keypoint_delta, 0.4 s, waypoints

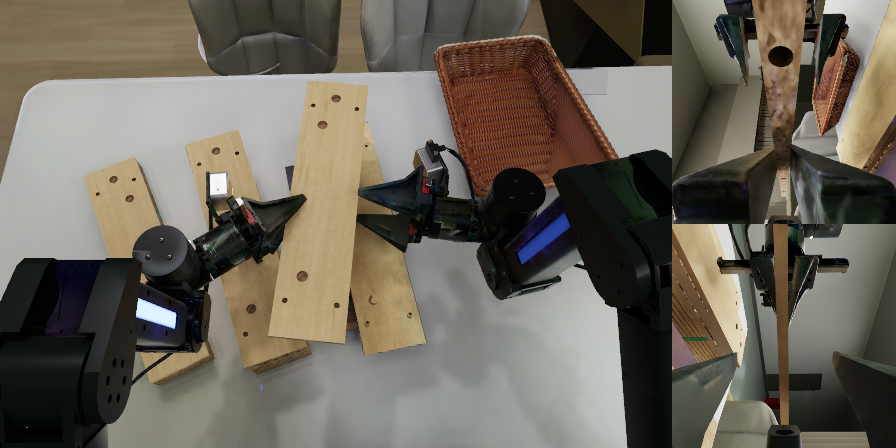R 39 598 277, -99 2 15, -1 -100 3, 75. L -51 599 285, 82 1 57, 0 100 -1, 8. Camera 800, 0 92 39, 100 0 0

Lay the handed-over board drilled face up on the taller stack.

R516486500514531497490524491 L455495484476521523481538524
